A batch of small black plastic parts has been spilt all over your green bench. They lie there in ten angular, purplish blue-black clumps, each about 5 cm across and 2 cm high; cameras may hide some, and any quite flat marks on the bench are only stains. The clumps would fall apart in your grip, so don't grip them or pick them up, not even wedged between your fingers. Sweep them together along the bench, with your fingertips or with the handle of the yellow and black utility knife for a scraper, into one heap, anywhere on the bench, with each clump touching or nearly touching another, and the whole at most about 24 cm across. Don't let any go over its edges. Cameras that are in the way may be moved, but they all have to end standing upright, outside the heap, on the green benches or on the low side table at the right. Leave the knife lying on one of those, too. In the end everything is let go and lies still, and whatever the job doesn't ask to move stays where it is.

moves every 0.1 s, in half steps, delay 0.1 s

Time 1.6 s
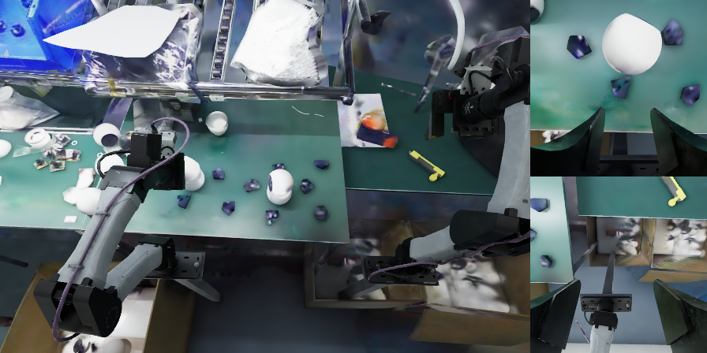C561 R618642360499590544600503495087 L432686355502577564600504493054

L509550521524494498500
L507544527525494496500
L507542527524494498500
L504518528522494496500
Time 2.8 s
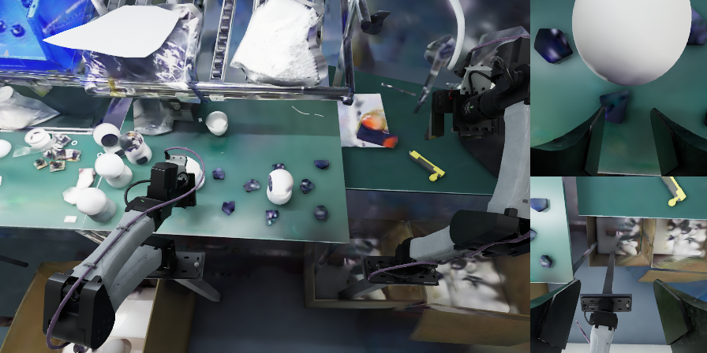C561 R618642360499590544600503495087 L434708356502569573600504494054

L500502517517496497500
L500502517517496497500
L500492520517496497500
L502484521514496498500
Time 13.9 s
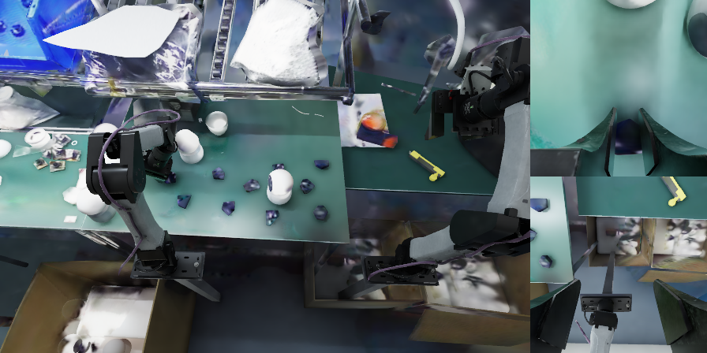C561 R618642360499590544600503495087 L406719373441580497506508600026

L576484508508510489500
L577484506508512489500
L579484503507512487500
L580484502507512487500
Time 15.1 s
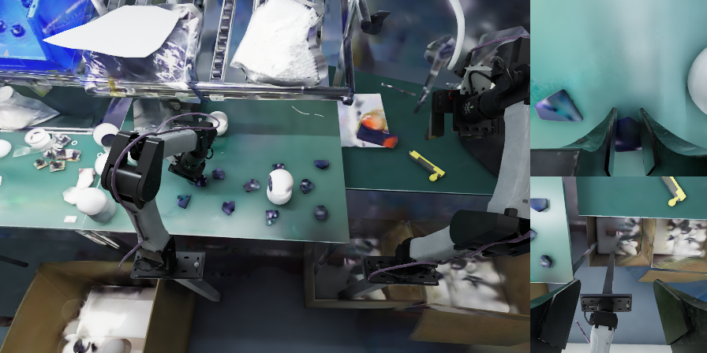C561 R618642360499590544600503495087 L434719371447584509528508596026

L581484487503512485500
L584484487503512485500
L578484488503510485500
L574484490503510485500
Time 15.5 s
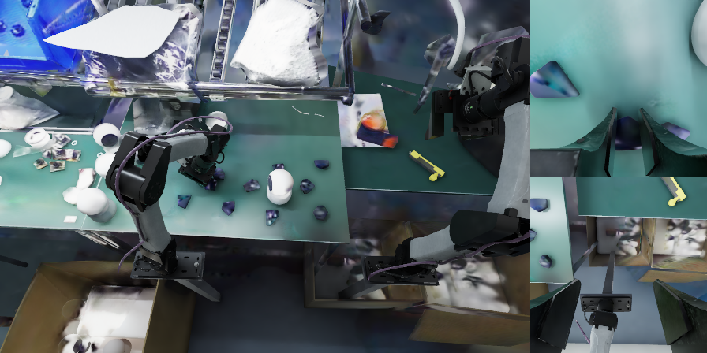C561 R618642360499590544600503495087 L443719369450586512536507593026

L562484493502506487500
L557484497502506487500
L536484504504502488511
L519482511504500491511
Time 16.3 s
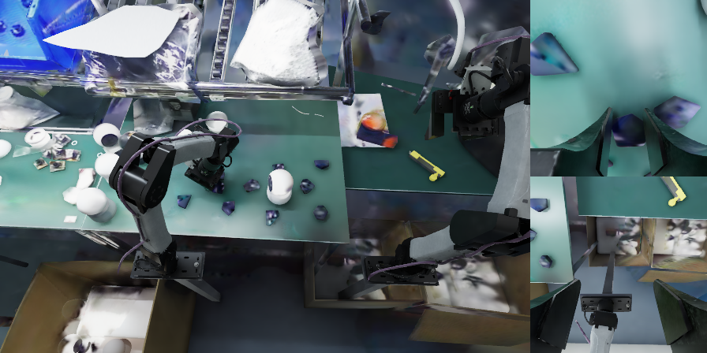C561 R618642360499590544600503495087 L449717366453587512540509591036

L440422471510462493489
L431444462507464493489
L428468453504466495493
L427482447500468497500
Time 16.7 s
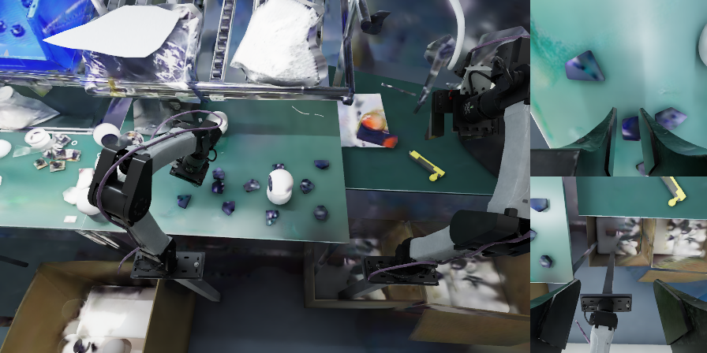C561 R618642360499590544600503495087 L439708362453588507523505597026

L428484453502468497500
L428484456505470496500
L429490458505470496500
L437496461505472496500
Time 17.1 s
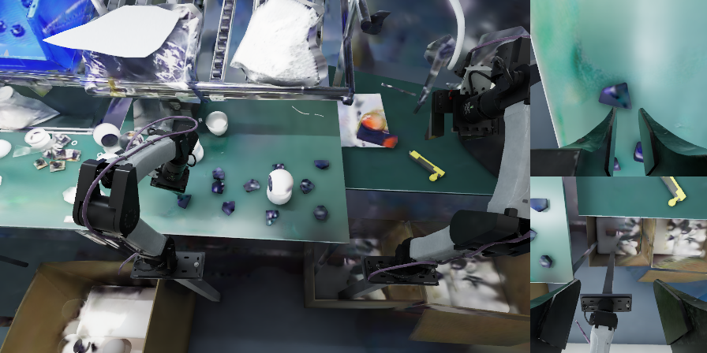C561 R618642360499590544600503495087 L425708354452588497505506600026

L446500468505478496500
L469498485507488497500
L489506502510490497500
L503516512512490497500
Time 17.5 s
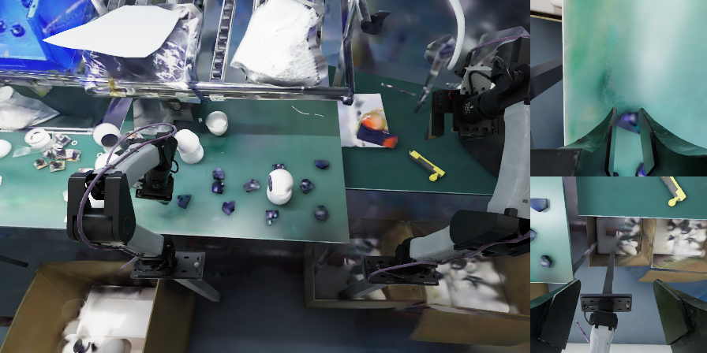C561 R618642360499590544600503495087 L416709347453588488491509599026

L507522515512486497500
L507524515511484498500
L507520517511484498500
L508518516511486498500
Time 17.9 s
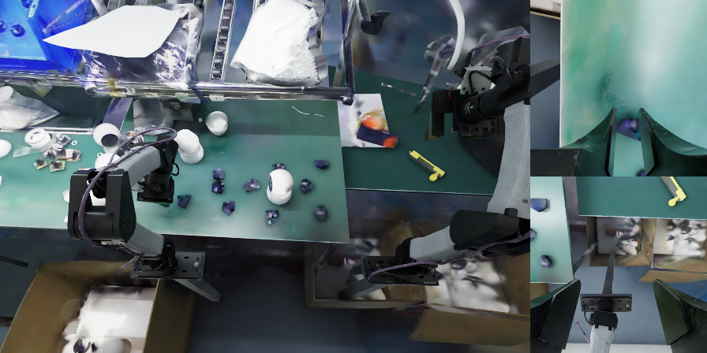C561 R618642360499590544600503495087 L416713346454588487487508599026

L510516517511488498500
L511516515510490497500
L511514515510492497500
L511512515510496497500
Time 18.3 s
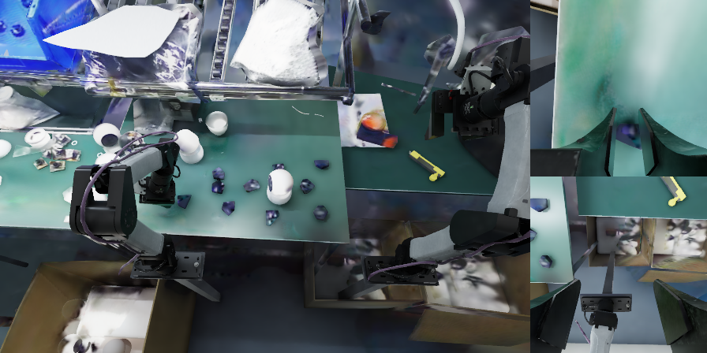C561 R618642360499590544600503495087 L416716346454587485482507598026

L509508514510496497500
L509504514508498496500
L509502514508498496500
L509500514508498496500
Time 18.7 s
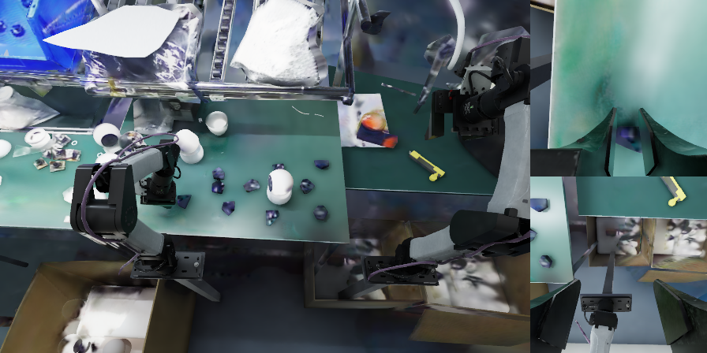C561 R618642360499590544600503495087 L417717347454588485482507598026

L511500513507498497500
L509500511507498497500
L507500510507498497500
L504498508
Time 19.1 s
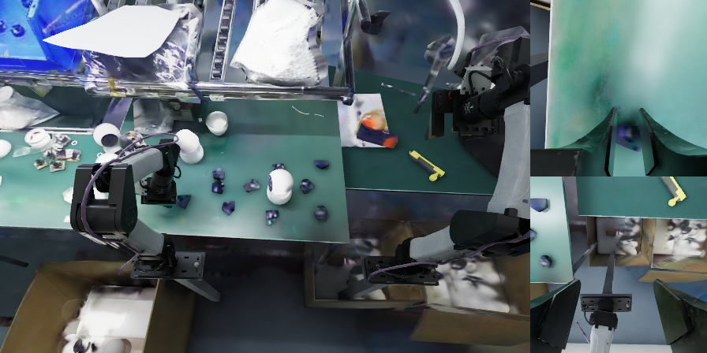C561 R618642360499590544600503495087 L417717347455588486481505598026

L504498505
hold
hold
hold
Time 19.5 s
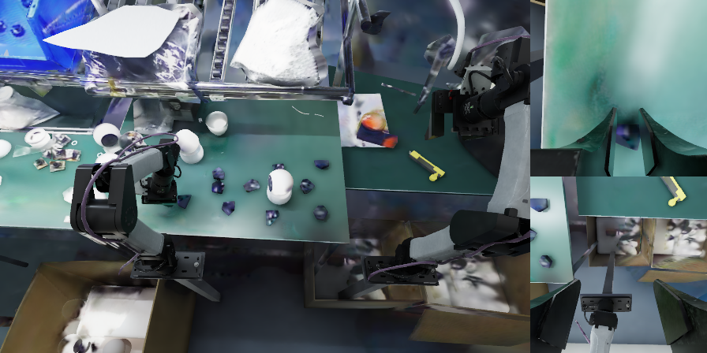C561 R618642360499590544600503495087 L417717348456589487480504598026

L510502503500502500500
L522506504500506500500
L537506507500508500500
L546506508500506500500
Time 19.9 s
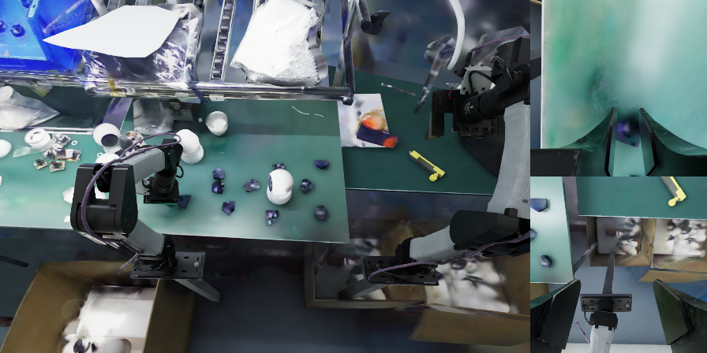C561 R618642360499590544600503495087 L420717348455589489482503598026

L553506512499512502500
L554502517499516502500
L558498519500522500500
L558494522500524500500
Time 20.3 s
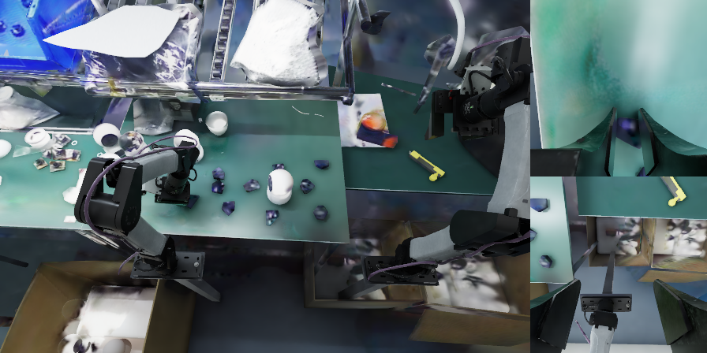C561 R618642360499590544600503495087 L428719349454588493492503600026

L559494518498524499500
L560494516497526500500
L559494513497526500500
L560494509499526502500
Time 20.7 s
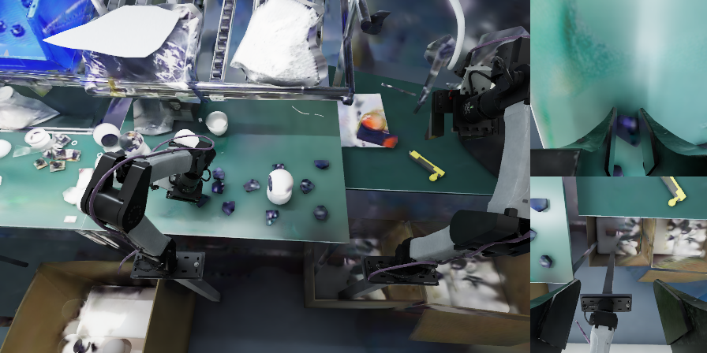C561 R618642360499590544600503495087 L437719351454589501507503600026

L554494504497524500500
L550496502497522500500
L538496503496516502500
L532496503496514502500
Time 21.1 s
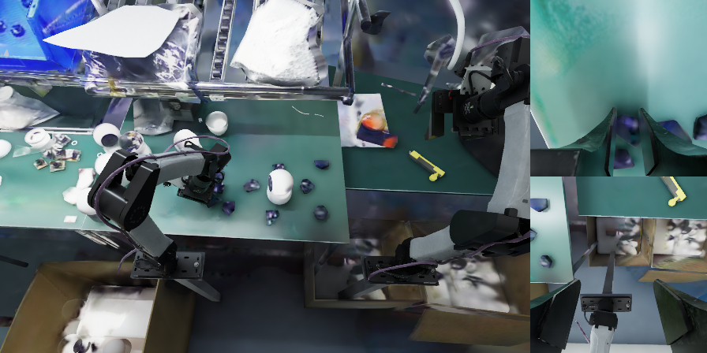C561 R618642360499590544600503495087 L446719352455589507520502598026

L510494507498508503511
L493494507498504503511
L490474507498508503507
L494454508498512503500
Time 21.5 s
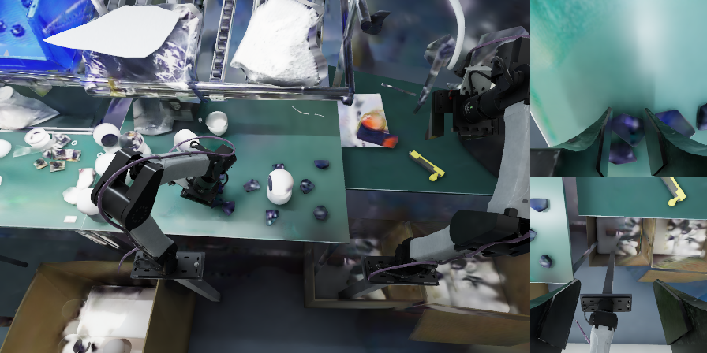C561 R618642360499590544600503495087 L448719352455589509524503597036

L500418510498528503500
L507390510500542503500
L513386507499554504489
L511398498496560509489
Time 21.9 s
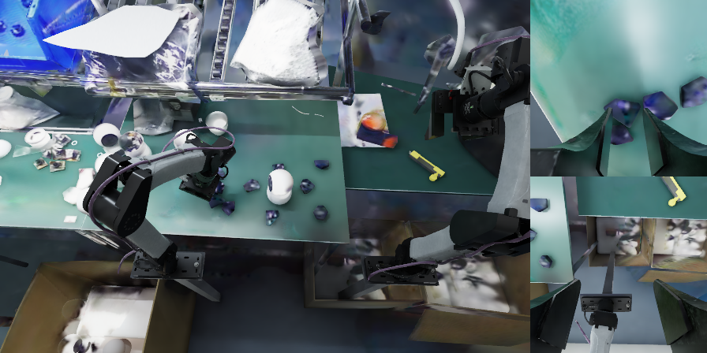C561 R618642360499590544600503495087 L450709354459590516534500594035

L520416497495564514493
L527424500495564516500
L536426504498564513500
L542426511501564513500
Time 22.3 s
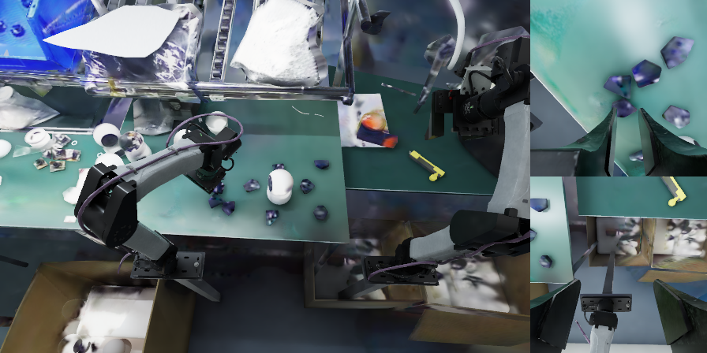C561 R618642360499590544600503495087 L456698355464590526560500580026

L545434513502562511500
L548438515502562511500
L553446519501562513500
L556454521501562513500
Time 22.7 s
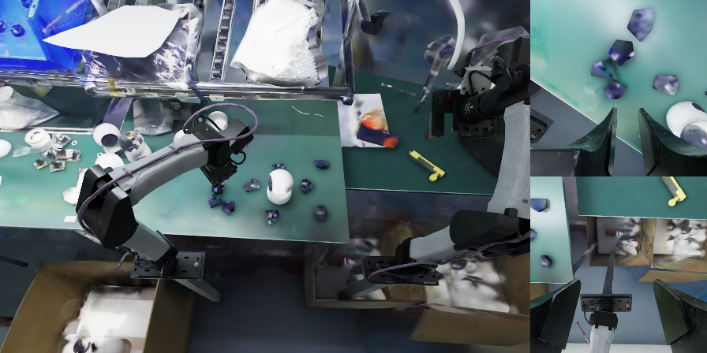C561 R618642360499590544600503495087 L466688357474589538581499559026

L560464523501564513500
L563466526502564511500
L571470532503564510500
L580474536504564505500
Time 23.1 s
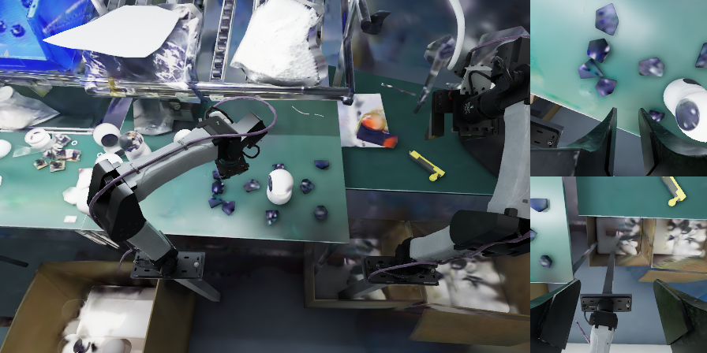C561 R618642360499590544600503495087 L475683360482588544594503533026

L585482539503564502500
L587486543504564501500
L589492547506564499500
L592498550507566497500
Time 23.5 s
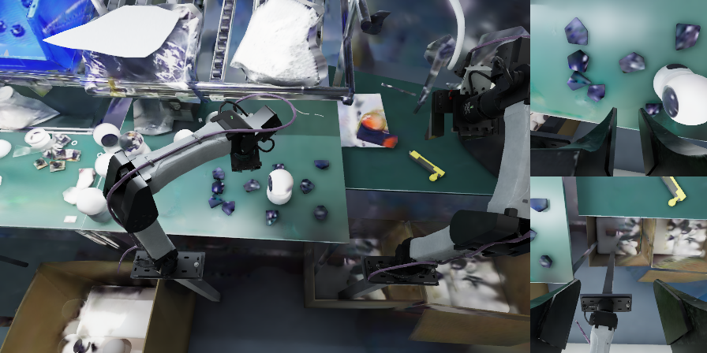C561 R618642360499590544600503495087 L486682364493588546600506505026

L593504553506566495500
L594508554506568495500
L593512555507568493500
L594514558509568491500
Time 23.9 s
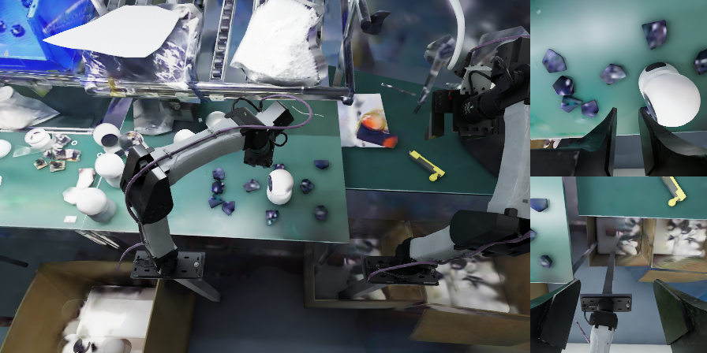C561 R618642360499590544600503495087 L497685370506589545597506476026

L591518559509566491500
L590520560510566490500
L587524561510568490500
L584528561510568490500
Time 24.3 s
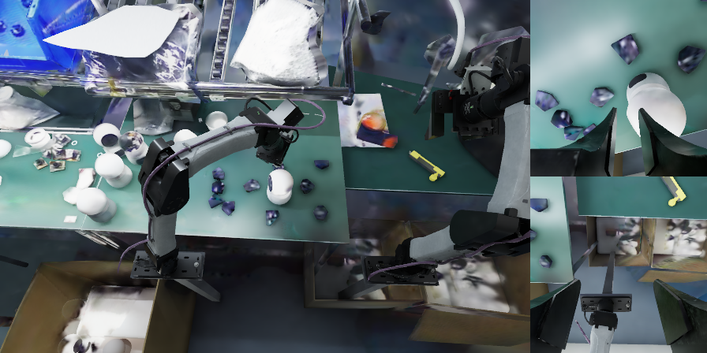C561 R618642360499590544600503495087 L508690375520589540585505448026

L579532565511566488500
L573534566511564488500
L566540563509564487500
L563544560509566487500
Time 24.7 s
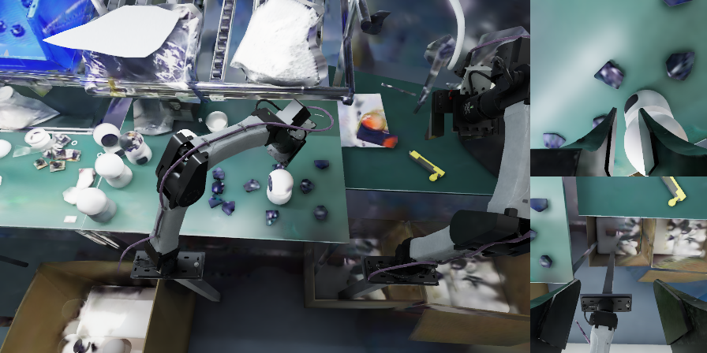C561 R618642360499590544600503495087 L517698380532589532567503425026

L554554552509566487500
L544554545509564487500
L536538539509550487500
L529530536511544485500
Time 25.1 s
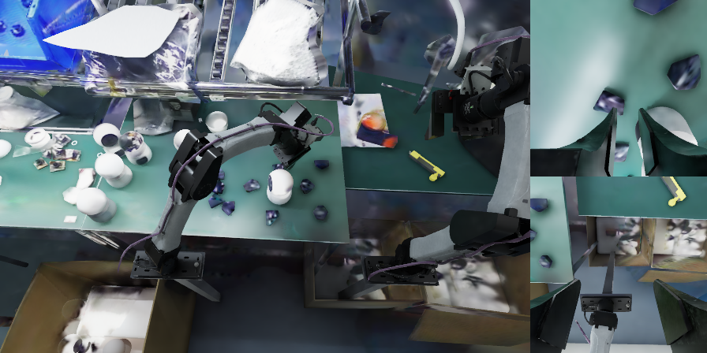C561 R618642360499590544600503495087 L522708383540589520543501410026

L523526534511538485500
L518528530509534487500
L510538524504530491500
L506542519502524494500
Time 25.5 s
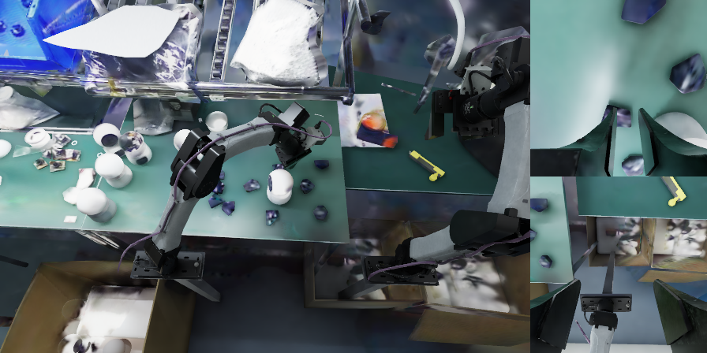C561 R618642360499590544600503495087 L525710385547587515528502404026

L504540518502522494500
L504536518502520494500
L504536518503518492500
L504534518502514494500
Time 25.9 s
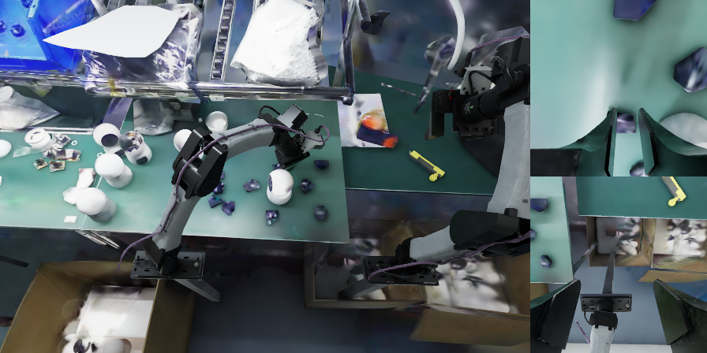C561 R618642360499590544600503495087 L525714385548587511520501402026

L504534518502510494500
L506528519502508494500
L506522519502506494500
L504520518502506494500
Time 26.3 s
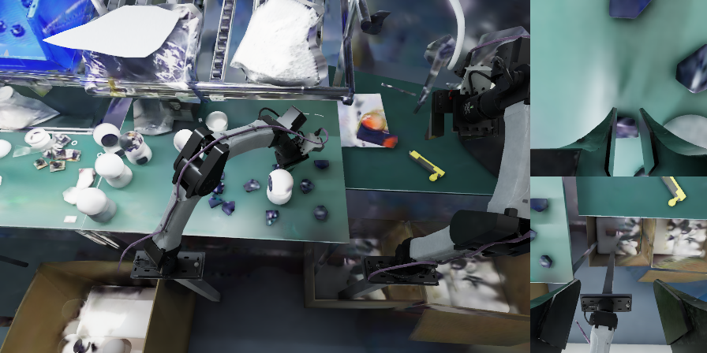C561 R618642360499590544600503495087 L525716385549587509517501401026

L504520518502506494500
L504520518502504494500
L503520517501504496500
L502516514
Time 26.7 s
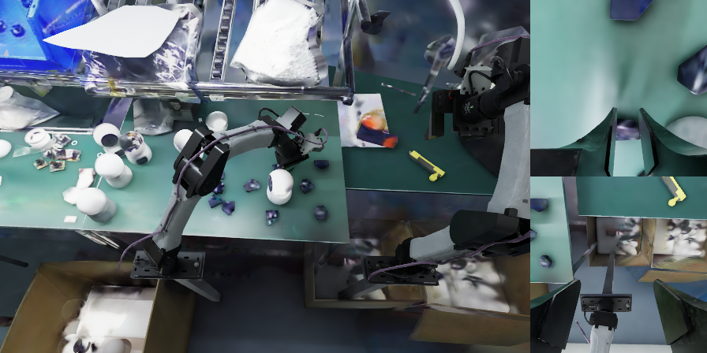C561 R618642360499590544600503495087 L525717385550586509516501401026

L503510510
L506500505
L508496503
L505494504
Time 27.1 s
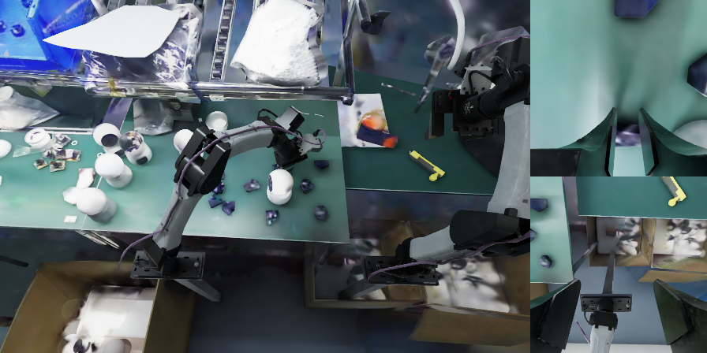C561 R618642360499590544600503495087 L525719386551586508515501401026

L503496502
L503496502
L503496502
L503496502
L503496502
L503496502
L503496502
L503496502
L502496501
hold
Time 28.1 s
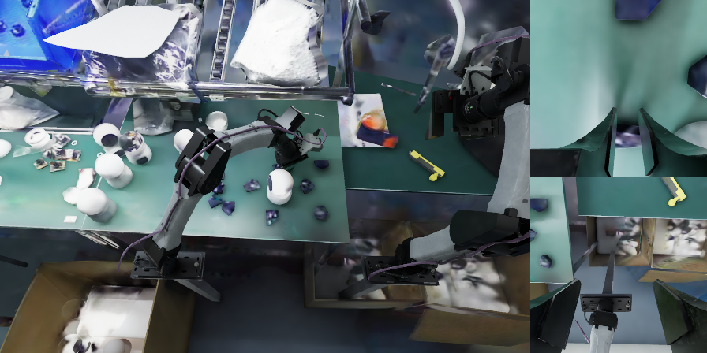C561 R618642360499590544600503495087 L525719387551586509515501401026

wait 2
L488498499
L478498499
L460500498
L443500493
L428498490499496504500
L419498488499494509500
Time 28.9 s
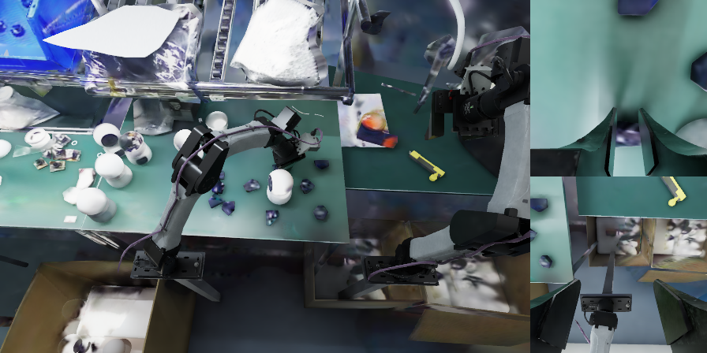C561 R618642360499590544600503495087 L523719387553584509514501401026

L417500485499492512500
L416500479498492513500
L415500478498492513500
L414500479499492514500
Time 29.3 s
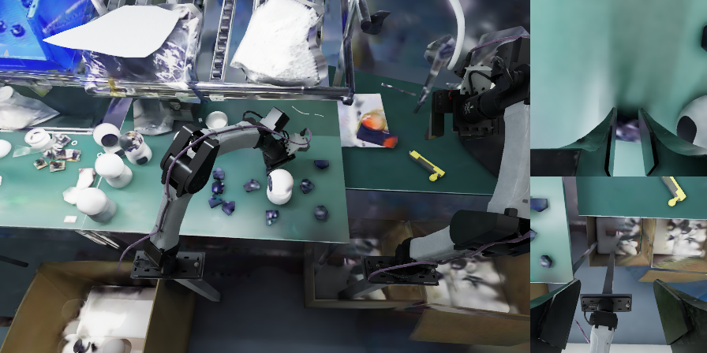C561 R618642360499590544600503495087 L514719386552585510517501401026

L414500479499490514500
L414498479499490514500
L413498477499490514500
L413498477499490514500
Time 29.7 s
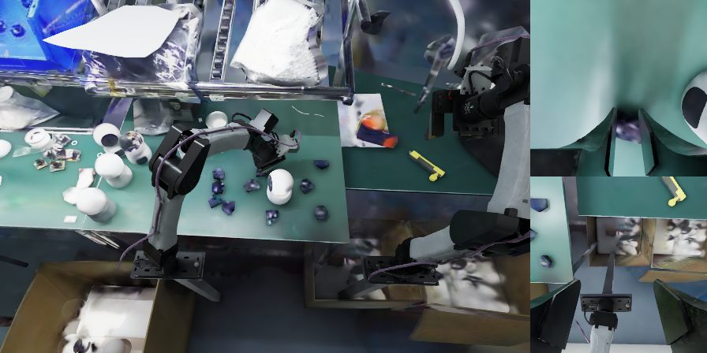C561 R618642360499590544600503495087 L505719385550586511521501402026

L414498475499492514500
L414498475499492512500
L417498475499492512500
L423496474500492510500
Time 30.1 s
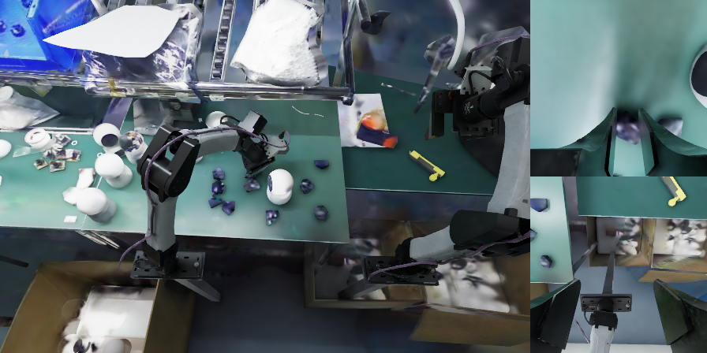C561 R618642360499590544600503495087 L496719383547587512524501403026

L434496475500494510500
L444496474500494507500
L464496481500496507511
L482496487500498507511
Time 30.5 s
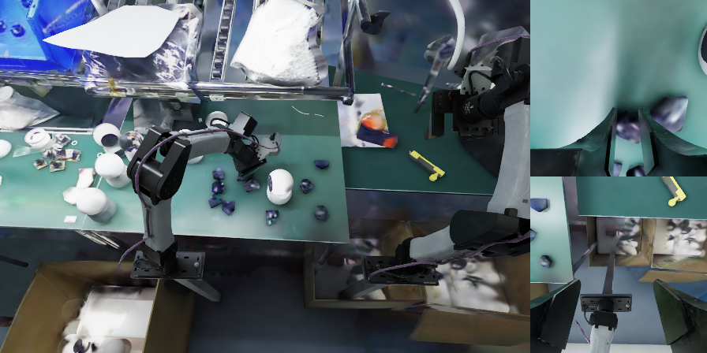C561 R618642360499590544600503495087 L489719381546588513527500404028

L487474488501492506507
L486456485502486504500
L481434464503472500500
L479414443506458495500
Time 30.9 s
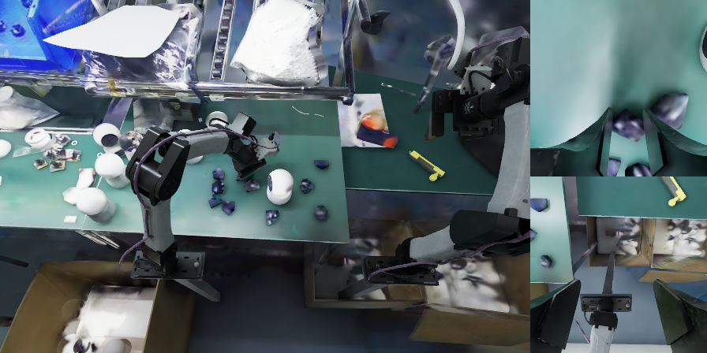C561 R618642360499590544600503495087 L488718381545588514530500404036

L477432416507450490517
L480462402507446490517
L490488404507442490511
L501496414510438490500
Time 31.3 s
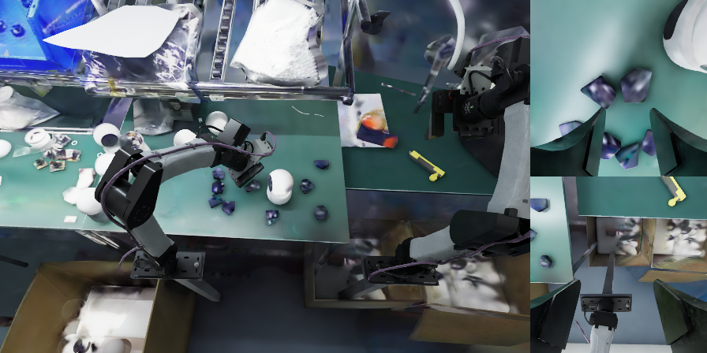C561 R618642360499590544600503495087 L485709368545586525547501412053

L517490429515434486500
L527486436518432486500
L541484451521430485500
L547486460522428484500
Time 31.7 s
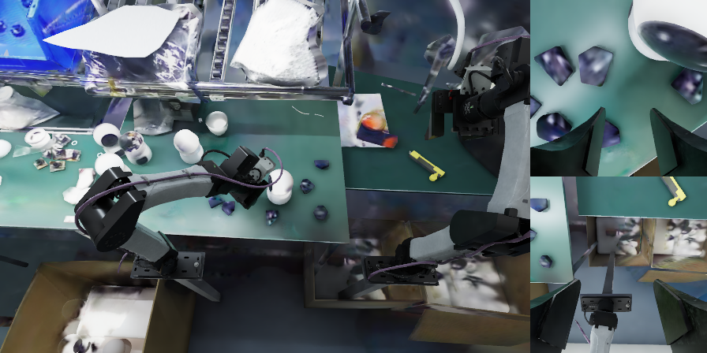C561 R618642360499590544600503495087 L489709352540583537566502425053

L552488476523426485500
L554492487522424486500
L558492502523424489500
L555484513524430488500
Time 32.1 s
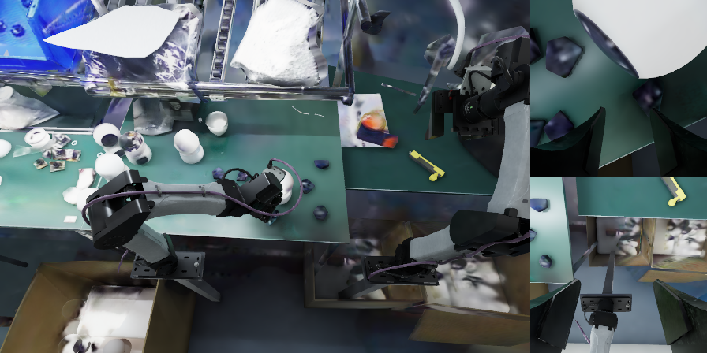C561 R618642360499590544600503495087 L500709344532579553583504444053

L534480515521440491500
L515484516521444495500
L507488515521448498500
L503492512522452501500
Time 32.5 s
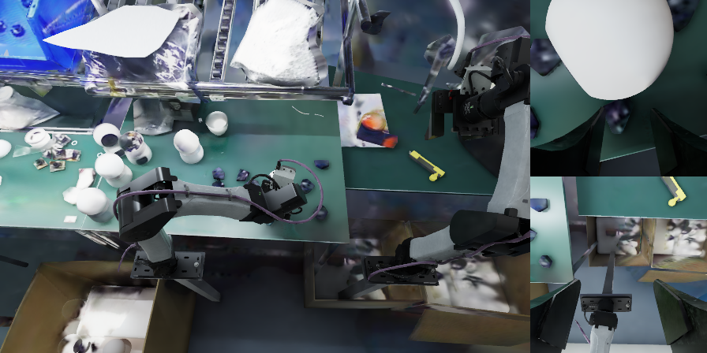C561 R618642360499590544600503495087 L510708344521574564594502467053

L491492509518464503500
L483494510518466503500
L483494510519466504500
L489496509518464506500
